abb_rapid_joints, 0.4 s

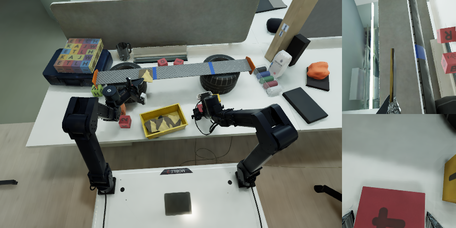R joints 23 89 37 8 8 6, 355 -162 35, 67 17 -72, 25 -97 1, 64. L joints -7 107 46 66 38 99, 456 143 177, 71 -70 5, 15 9 -98, 0. Camera -197 9 858, 55 0 -84, -4 -100 -3
T_ROB_R: MoveAbsJ [23.3,88.9,36.6,8.0,7.8,6.0], vmax, fine, tool0;
T_ROB_R: g_MoveTo 63.8;
T_ROB_L: MoveAbsJ [-7.4,107.4,45.6,66.0,38.1,99.3], vmax, fine, tool0;
T_ROB_L: g_MoveTo 0.1;

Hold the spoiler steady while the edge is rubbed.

T_ROB_R: MoveAbsJ [21.8,80.8,37.8,-0.3,5.9,7.2], vmax, fine, tool0;
T_ROB_R: g_MoveTo 64.0;
T_ROB_L: g_MoveTo 0.0;
